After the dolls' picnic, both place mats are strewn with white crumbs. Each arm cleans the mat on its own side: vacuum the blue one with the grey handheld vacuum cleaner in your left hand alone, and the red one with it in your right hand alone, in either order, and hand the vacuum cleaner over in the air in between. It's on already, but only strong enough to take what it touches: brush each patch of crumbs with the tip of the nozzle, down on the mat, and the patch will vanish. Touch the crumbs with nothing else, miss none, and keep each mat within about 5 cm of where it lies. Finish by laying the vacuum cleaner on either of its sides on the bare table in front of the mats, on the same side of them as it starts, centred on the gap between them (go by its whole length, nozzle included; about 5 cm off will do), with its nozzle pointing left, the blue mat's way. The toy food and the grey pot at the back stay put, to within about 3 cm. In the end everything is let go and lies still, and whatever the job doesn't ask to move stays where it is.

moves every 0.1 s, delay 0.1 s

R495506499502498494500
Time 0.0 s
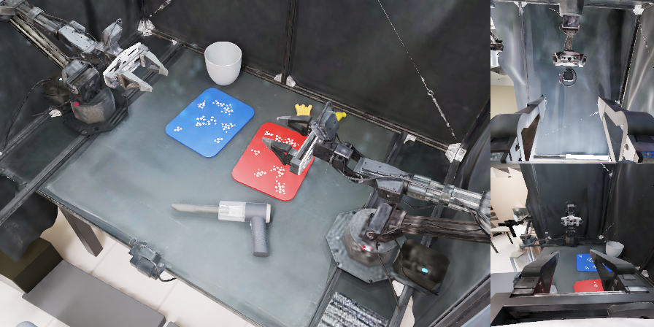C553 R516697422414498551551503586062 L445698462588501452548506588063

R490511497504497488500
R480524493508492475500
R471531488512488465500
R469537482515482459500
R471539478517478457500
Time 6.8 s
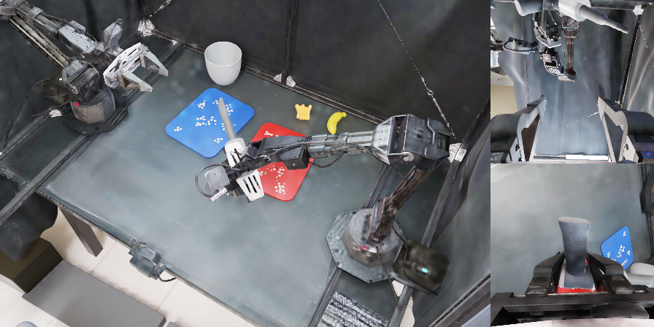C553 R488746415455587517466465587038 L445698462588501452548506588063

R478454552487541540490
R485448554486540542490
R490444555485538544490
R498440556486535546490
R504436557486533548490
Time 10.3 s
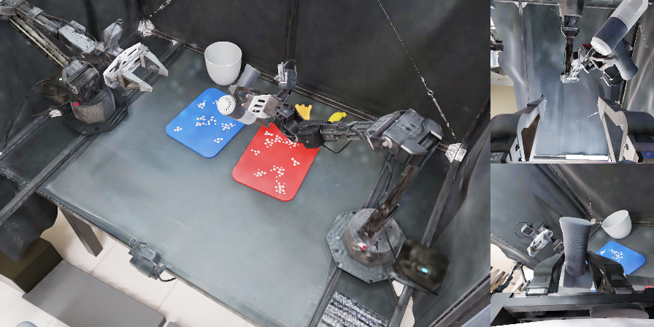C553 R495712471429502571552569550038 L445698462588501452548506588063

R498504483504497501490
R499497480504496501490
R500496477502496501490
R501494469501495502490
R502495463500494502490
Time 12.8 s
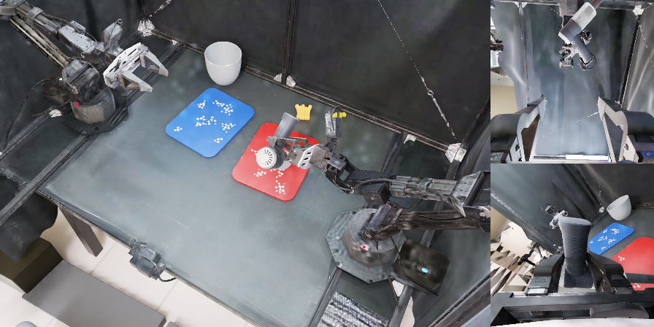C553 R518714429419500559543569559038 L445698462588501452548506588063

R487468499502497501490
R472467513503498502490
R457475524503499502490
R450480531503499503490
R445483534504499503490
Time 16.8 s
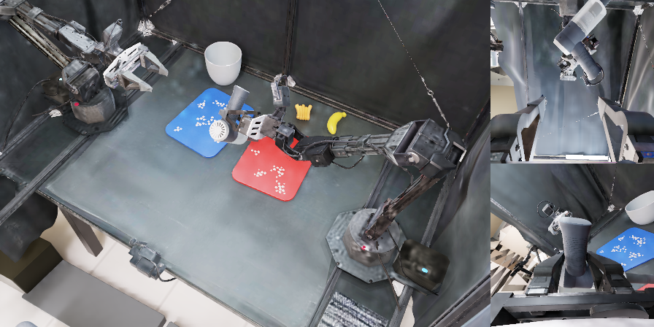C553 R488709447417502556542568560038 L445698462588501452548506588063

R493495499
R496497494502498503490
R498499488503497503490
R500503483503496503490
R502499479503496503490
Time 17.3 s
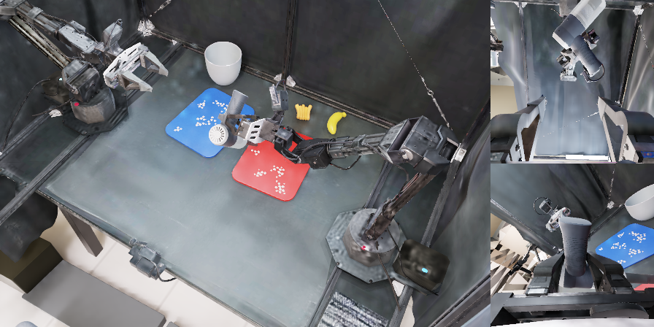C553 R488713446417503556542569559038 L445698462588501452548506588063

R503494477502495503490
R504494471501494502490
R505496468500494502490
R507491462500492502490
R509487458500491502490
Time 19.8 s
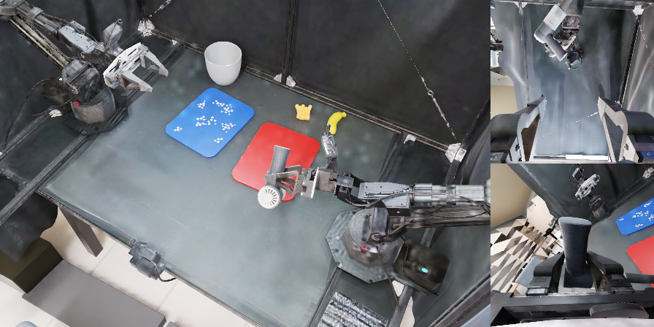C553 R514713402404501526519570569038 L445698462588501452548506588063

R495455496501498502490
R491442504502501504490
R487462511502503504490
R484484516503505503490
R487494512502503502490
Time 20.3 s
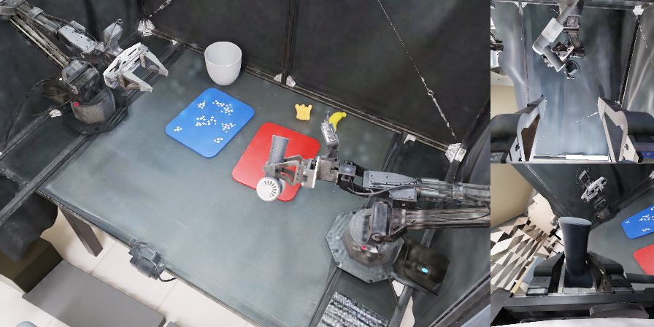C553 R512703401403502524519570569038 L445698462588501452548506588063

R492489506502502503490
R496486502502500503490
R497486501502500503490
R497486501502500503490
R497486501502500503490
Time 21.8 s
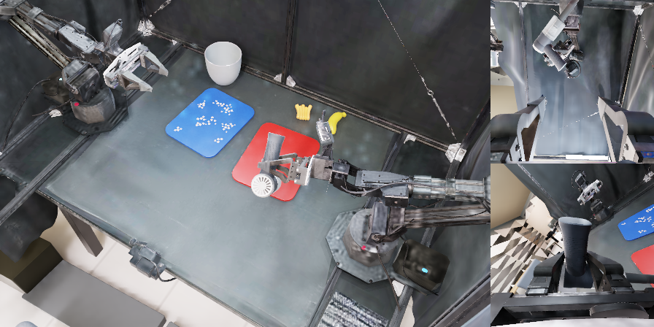C553 R510704403404502527521570568038 L445698462588501452548506588063

R498488500502500502490
R498487500502500503490
R498486500502500503490
R497486500502499503490
R497485500502499503490
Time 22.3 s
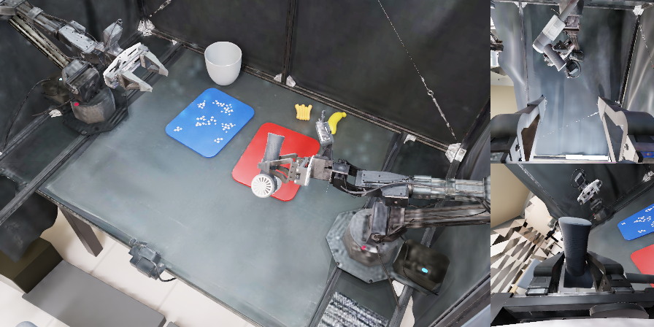C553 R510704403404503527521570568038 L445698462588501452548506588063

R497487499502499503490
R498486501503500503490
R498487501502500503490
R498487501502500503490
R493482505502501503490 L503498499498500501500
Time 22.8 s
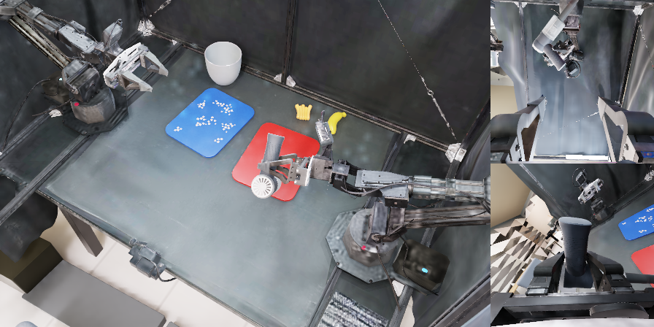C553 R510704403404503527521570569038 L445698462588501452548506588063

R488478509502502503490 L506496497496500502500
R478469521502505503490 L514492494492500505500
R469462529502506504490 L519489491489500506500
R463461539502508503490 L524488490487500507500
R459462544502509503490 L526487489486499508500
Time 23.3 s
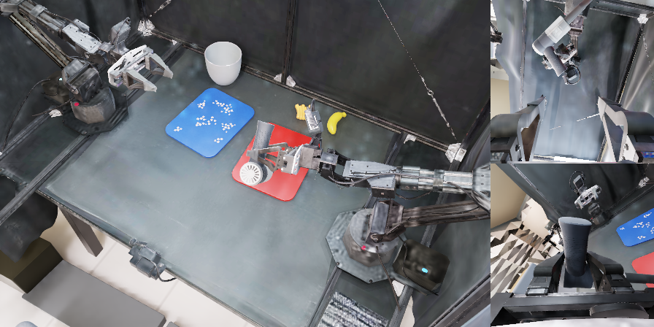C553 R503699411405504532526570567038 L450696459587502451547520586063

R458466548502509503490 L528489489486499508500
R458469550502508504490 L527491488485500508500
R462475549503508504490 L527491487485501508500
R467481546503507504490 L528493488486500507500
R475489534503505504490 L528493488487500507500
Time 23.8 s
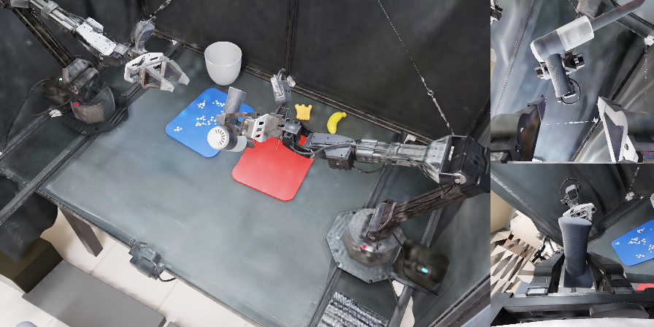C553 R486694432411506545535570562038 L462693454587504451542547578063

R483495525503503504490 L528494488486500507500
R489499514503502505490 L527496489487500506500
R493499509504501505490 L526497490488500506500
R496496504504500504490 L520496493491500504500
R499496502503500503490 L514495496493500502500
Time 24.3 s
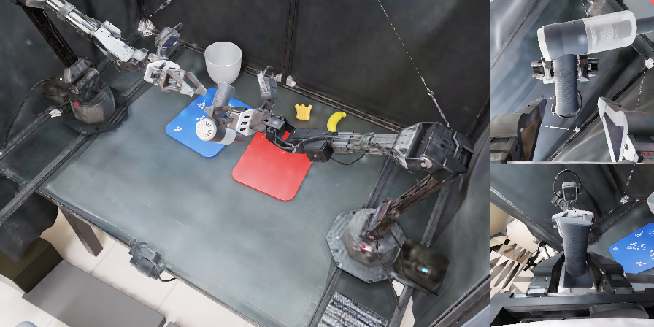C553 R480699440413504549537570560038 L474694449586505449534567566063

R500494501502500503490 L507494498496500500500
R500490500503500503490 L503493500
R500489499503500502490 L502494502
R500488500502500503490 L501493502
R500489500502499502490 L501493502
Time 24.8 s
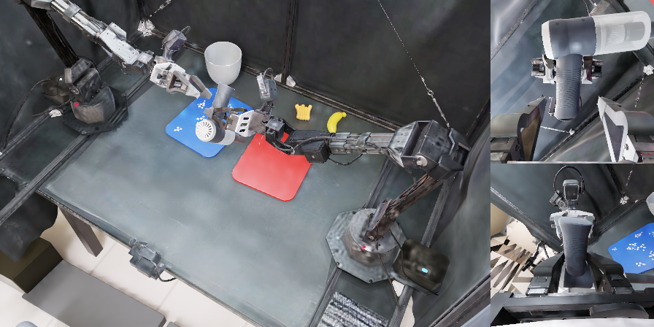C553 R480701441413504549537570560038 L477695448586505449533571562063

R500488499503499502490 L500493502
R500488499503500502490 L500493503
R500488499502500503490 L501493503
R499489498502499502490 L500493503
R500488499503500503490 L500493502
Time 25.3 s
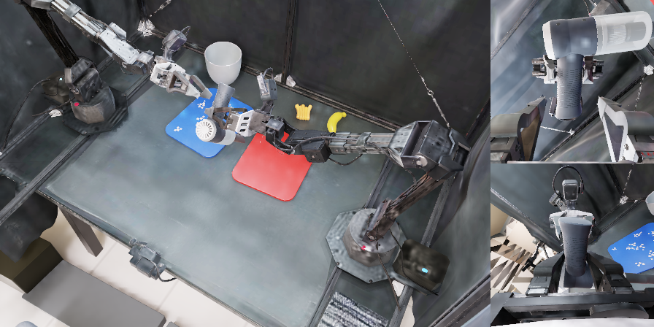C553 R480701441413504549538570560038 L477695448586505449533571562063

R499488498503499503490 L500492502
R499489499503499502490 L500493502
R499488499503499502490 L500493502
R499489498502499502490 L500492502
R500489499502500502490 L500493502
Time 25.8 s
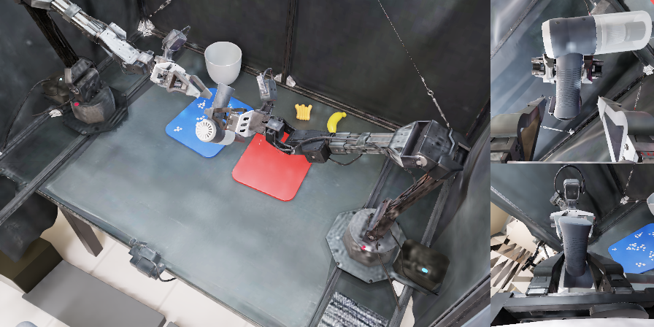C553 R480701441413504549537570561037 L477695448586505449532571562063

R500487500502500503490 L500492502
R500488500502500503490 L501493503
R500488499503500502490 L500493502
R500488499503500502490 L500494503
R499488498503499502490 L500493502
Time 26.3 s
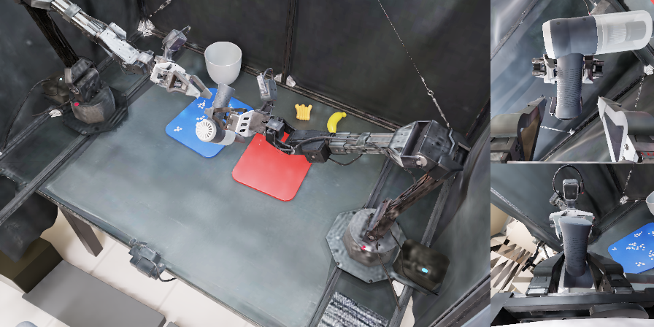C553 R480701441413504549538570560037 L477695448586505449533571562063

R499488498502499502490 L500493502
R499487498502499503490 L500492502
R499488499502500503490 L500493502
R499487499503500503490 L500493502
R499487498503499503490 L500493502
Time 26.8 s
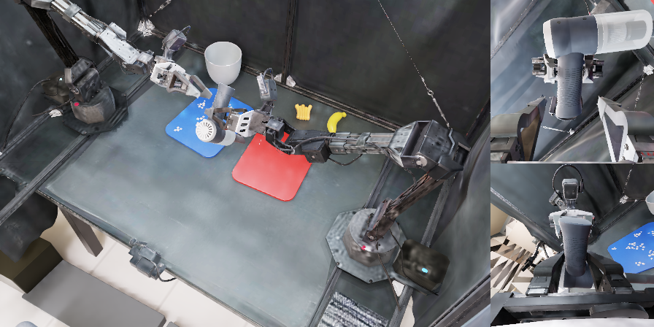C553 R480701441413504549538571560037 L477695448586505449533571562063

R499487499503499503490 L500493502
R499487498503499503490 L501493503
R499487498503499503490 L500494502
R500489499502500502490 L500495502
R500488498502500502490 L500493502
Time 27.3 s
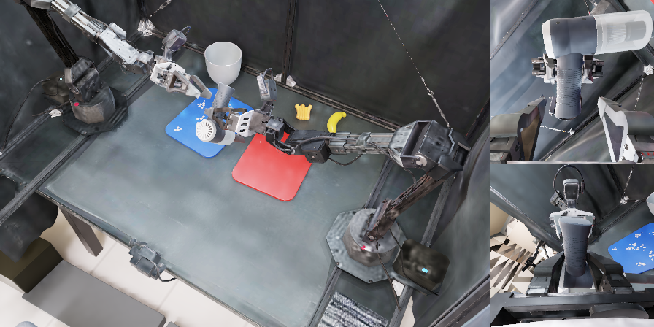C553 R480701441413504549537570561037 L477695448586505449533571562063

R499489498502499502490 L500494502
R500487499503499502490 L500493502
R500487499503499503490 L500493502
R500486499503500503490 L500493503
R500487499503500503490 L500493502
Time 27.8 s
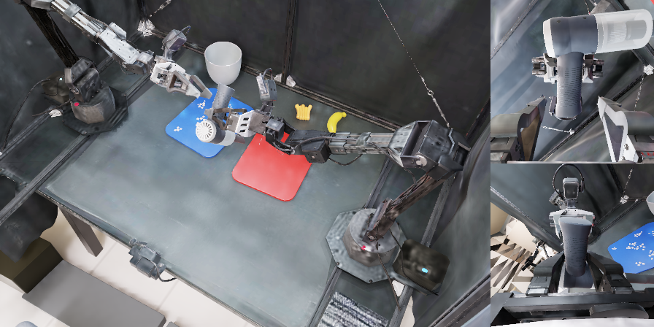C553 R480701441413504549538570561037 L477694448586505449533571562063

R499488498503500503490 L500493502
R499486498503499503490 L501493503
R499487498503499502490 L500493502
R499487498503499502490 L500494503
R500488498502499503490 L500493502
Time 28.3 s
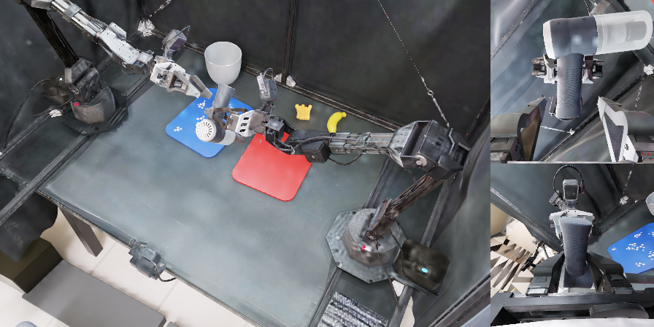C553 R480701441413504549538570561037 L477694448586505449533571562063

R500487498502500503490 L500493502
R500487499503500503490 L500493502
R499487498503499502490 L500493502
R499488498503499502490 L500494502
R499487498503499503490 L500494502
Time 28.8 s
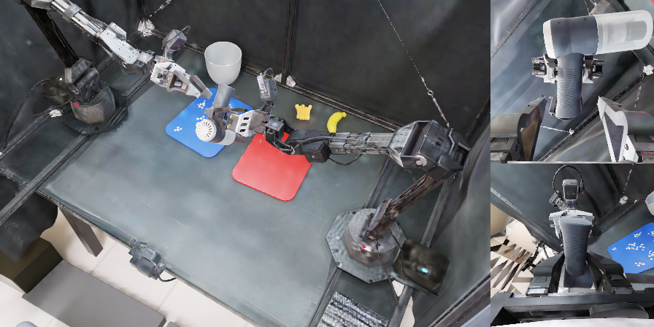C553 R480701441413504549538570560037 L477694448586505449532571562063

R500487498502500503490 L500493502
R500487498502500503490 L500493502
R499488499503499502490 L500493502
R499488498503499502490 L500493502
R499487499503499502490 L500493502
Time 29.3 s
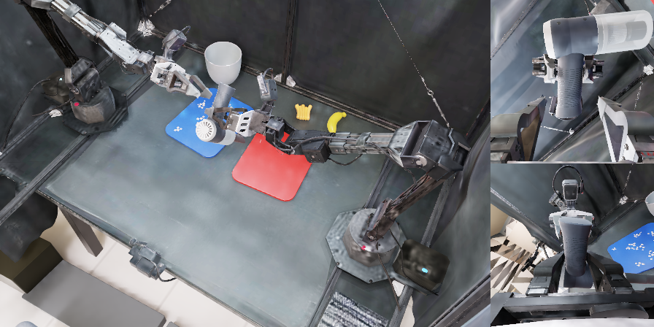C553 R480701441413504549538570560037 L477694448586505449533571562063

R499487498502499503490 L500492502
R499488498502499503490 L500493502
R499487499502500503490 L500494502
R500487498503500503490 L500494502
R500488499503500503490 L500493502
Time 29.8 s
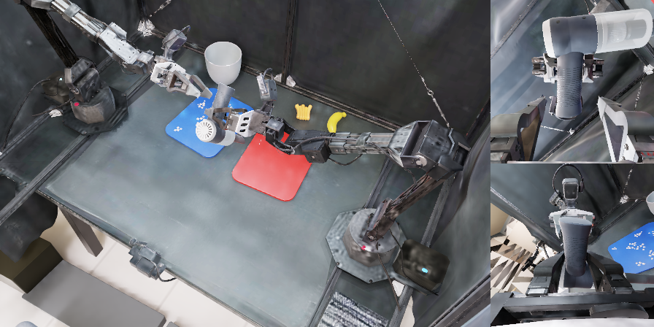C553 R480701441413504549538571560037 L477694448586505449533571562063

R499486499503499503490 L500494501
R499487498503499502490 L500494502
R499488498503499502490 L500494502
R499488498502499502490 L499494502
R499487499503499503490 L500493502
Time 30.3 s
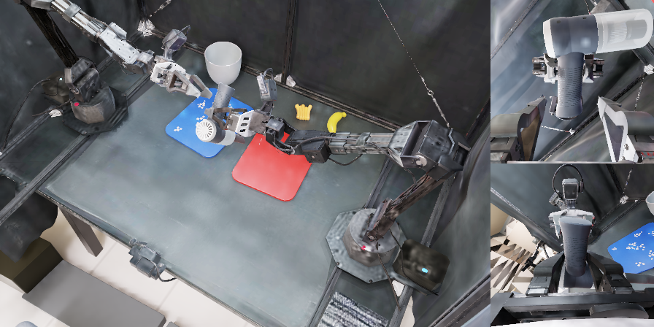C553 R480701441413504549538570560037 L477694448586505449533571562063

R499488498503500503490 L500493503
R499487499503500503490 L500493502
R499487499502500503490 L499494502
R499488498502499502490 L500495502
R499488498503499502490 L500493502
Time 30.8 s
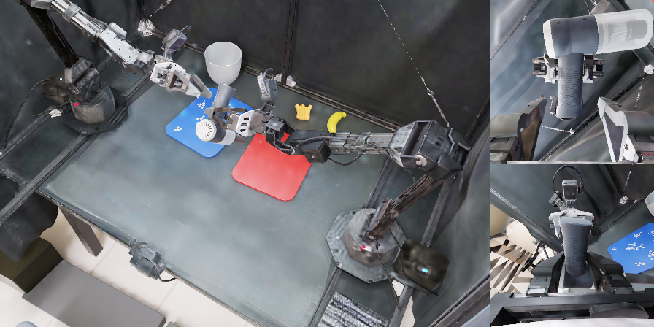C553 R480701441413504550538570560037 L477694448586505449533571562063

R500486498503499503490 L499493501
R500487499502500503490 L499494502
R499487499502500503490 L500495502
R499488497502499502490 L500494502
R499487497503499502490 L499494501
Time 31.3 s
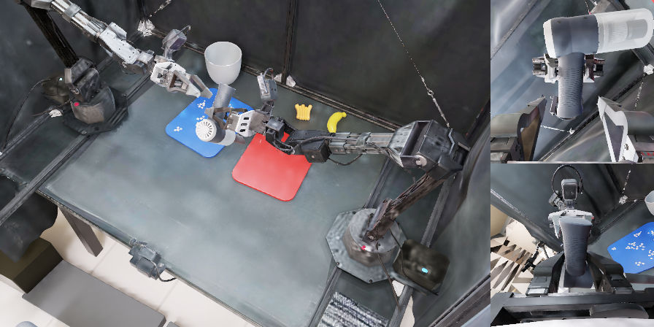C553 R480701441413504550538571560037 L477694448586505449533571562063

R499486498503499503490 L500495502
R500486499503499503490 L500494502
R499486498503499503490 L500493503
R499486498503499503490 L500494503
R499486499503500503490 L500495502
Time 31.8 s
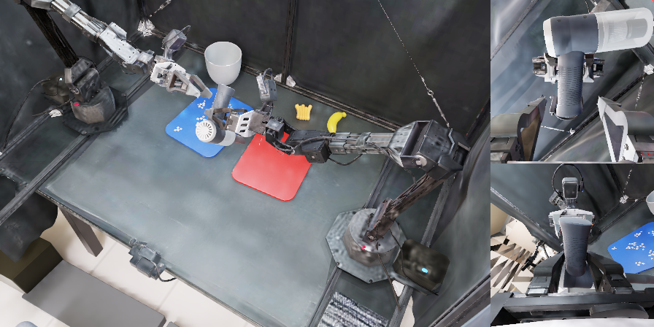C553 R480702441413505549538570560037 L477694448586505449533571562063

R499487499503500503490 L500494502
R499486499503500503490 L500493502
R500485499503499503490 L499494502
R499486499503499503490 L499494502
R499487498503499503490 L499494502
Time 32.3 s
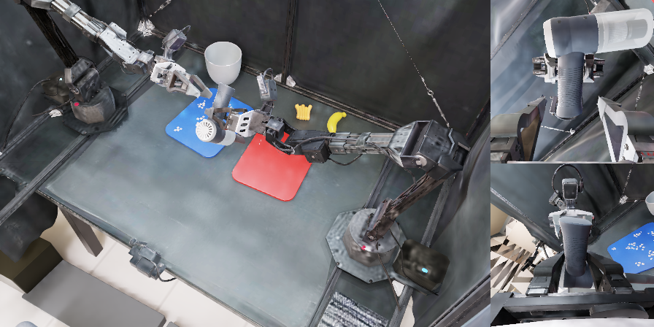C553 R480701441413504549538570560037 L477694448586505449533571562063

R499487498503499503490 L500494502
R500487499503500503490 L500495502
R500487499502500502490 L500494502
R500487499502500503490 L500495502
R499487498503499502490 L499495501
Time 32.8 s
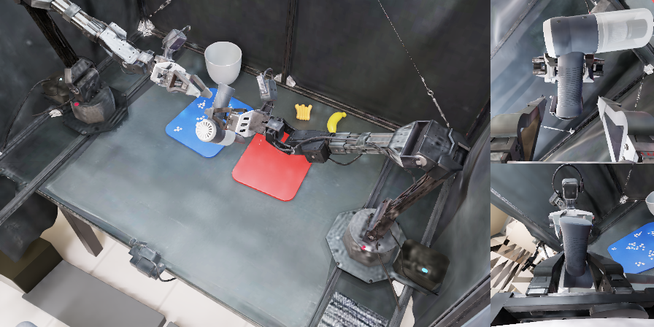C553 R480702441413504549538570560037 L477694448586505449533571562063

R499486499503499503490 L499494502
R499486498503499503490 L500494502
R500487499503500503490 L500493502
R500486499503500503490 L500493502
R499486499503499503490 L500495502
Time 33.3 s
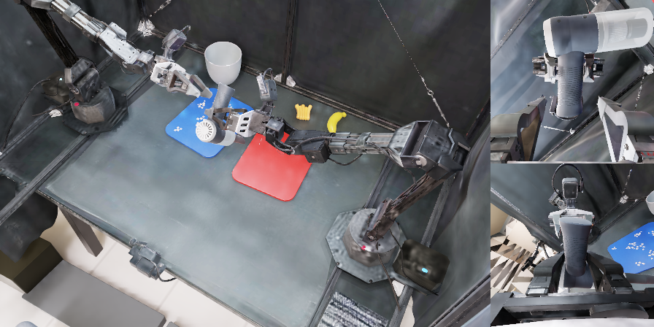C553 R480702441413504549538570560037 L477694448586505449533571562063

R500486499503499503490 L499494502
R499486498503499503490 L500495503
R499487498503500503490 L499494501
R500487500503500503490 L499495501
R500487499503500502490 L500493502
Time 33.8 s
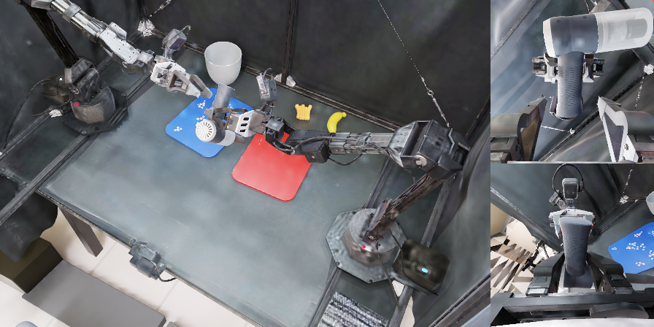C553 R480701441413504549537570560037 L477694448586505449533571562063

R500487498503499502490 L500495502
R499487498503499502490 L499493502
R499486498503499503490 L505493500499499497500
R500486499502500503490 L510492497498499497500
R499488498502500503490 L518491492497499496500
